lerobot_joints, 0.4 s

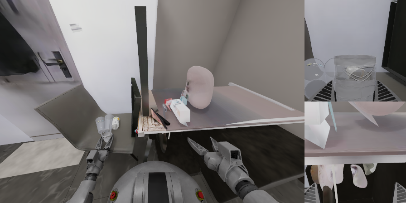R joints -128 3 8 -163 4 -18 7, 332 -252 191, 92 2 -39, 3 -100 1, 119. L joints 59 56 61 -75 -35 -68 44, 451 373 55, 100 5 4, 5 -100 0, 64. Base. Camera 37 26 648, 84 0 -55, 0 -100 0
{"right_j1.pos": -127.8, "right_j2.pos": 2.8, "right_j3.pos": 8.0, "right_j4.pos": -162.7, "right_j5.pos": 4.2, "right_j6.pos": -17.6, "right_j7.pos": 6.8, "right_grip.pos": 99, "left_j1.pos": 59.0, "left_j2.pos": 56.3, "left_j3.pos": 61.5, "left_j4.pos": -74.6, "left_j5.pos": -34.7, "left_j6.pos": -68.1, "left_j7.pos": 44.2, "left_grip.pos": 54, "forward.pos": 0.0, "left.pos": 0.0, "turn_left.pos": 0.0}

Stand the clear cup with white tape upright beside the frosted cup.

{"right_j1.pos": -127.8, "right_j2.pos": 2.8, "right_j3.pos": 8.0, "right_j4.pos": -162.7, "right_j5.pos": 4.2, "right_j6.pos": -17.6, "right_j7.pos": 6.8, "right_grip.pos": 99, "left_j1.pos": 59.4, "left_j2.pos": 54.9, "left_j3.pos": 61.3, "left_j4.pos": -72.8, "left_j5.pos": -35.4, "left_j6.pos": -68.2, "left_j7.pos": 43.0, "left_grip.pos": 51, "forward.pos": 0.0, "left.pos": 0.0, "turn_left.pos": 0.0}
